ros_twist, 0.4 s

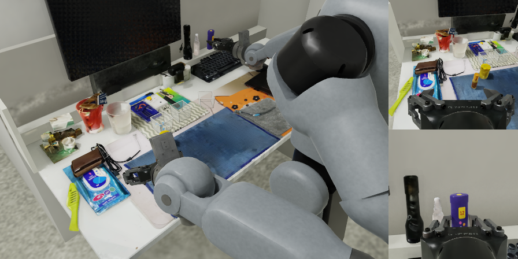R 790 -407 133, 99 -11 -12, -11 -99 0, 36. L 300 333 188, 78 -24 -57, -27 -96 3, 102. Camera -167 614 750, 55 -53 -65, -69 -73 0

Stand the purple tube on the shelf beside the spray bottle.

right_twist: {linear: {x: 0.044, y: -0.001, z: -0.010}, angular: {x: 0.01, y: -0.01, z: 0.00}}
right_gripper: {position: 0.000}
left_twist: {linear: {x: 0.000, y: 0.000, z: 0.000}, angular: {x: 0.00, y: 0.00, z: 0.00}}
left_gripper: {position: 0.102}
